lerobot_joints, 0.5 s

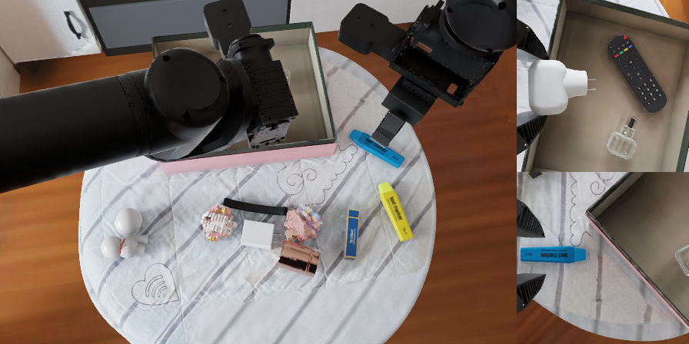R joints -104 -42 110 -90 -97 71 1, 475 -231 81, 6 6 -100, 70 -71 0, 39. L joints -97 18 -108 -93 165 3 72, 490 -10 103, 26 4 -97, 15 -99 0, 55. Camera 157 28 754, 38 -7 -92, -17 -99 0
{"right_j1.pos": -103.6, "right_j2.pos": -41.9, "right_j3.pos": 109.9, "right_j4.pos": -89.7, "right_j5.pos": -97.5, "right_j6.pos": 71.4, "right_j7.pos": 0.8, "right_grip.pos": 41, "left_j1.pos": -96.8, "left_j2.pos": 18.3, "left_j3.pos": -107.6, "left_j4.pos": -92.8, "left_j5.pos": 164.6, "left_j6.pos": 2.8, "left_j7.pos": 72.3, "left_grip.pos": 58}

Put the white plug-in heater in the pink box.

{"right_j1.pos": -103.6, "right_j2.pos": -41.9, "right_j3.pos": 109.9, "right_j4.pos": -89.7, "right_j5.pos": -97.5, "right_j6.pos": 71.4, "right_j7.pos": 0.8, "right_grip.pos": 41, "left_j1.pos": -90.4, "left_j2.pos": 13.1, "left_j3.pos": -106.7, "left_j4.pos": -75.2, "left_j5.pos": 159.8, "left_j6.pos": 12.2, "left_j7.pos": 67.9, "left_grip.pos": 14}
